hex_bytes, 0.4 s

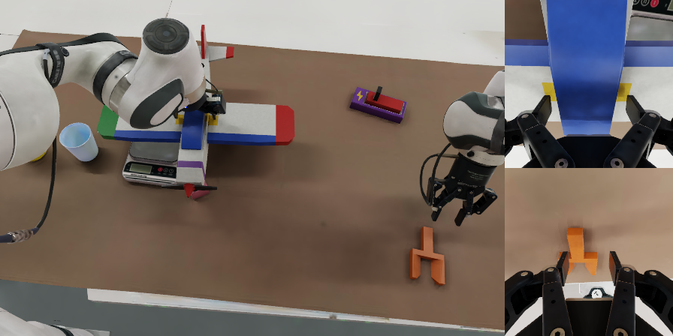R 462 790 319, -11 87 -47, 98 0 -22, 50. L -125 719 553, 0 96 29, -100 0 2, 88. Camera 856, 2 87 49, 100 -2 0

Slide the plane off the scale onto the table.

8008008008008008006EF8028055E9800800800000
